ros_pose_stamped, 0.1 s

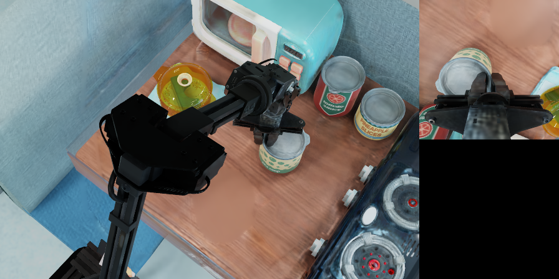R 351 30 69, -1 1 -100, -55 84 1, 8. Camera 7 -158 900, 31 27 -91, 65 -76 0
pose: {position: {x: 0.3509, y: 0.0303, z: 0.0687}, orientation: {x: 0.284, y: -0.959, z: -0.007, w: 0.003}}
gripper: {position: 0.0082}

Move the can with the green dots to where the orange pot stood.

pose: {position: {x: 0.3318, y: 0.0541, z: 0.0908}, orientation: {x: 0.291, y: -0.957, z: -0.001, w: -0.006}}
gripper: {position: 0.0000}
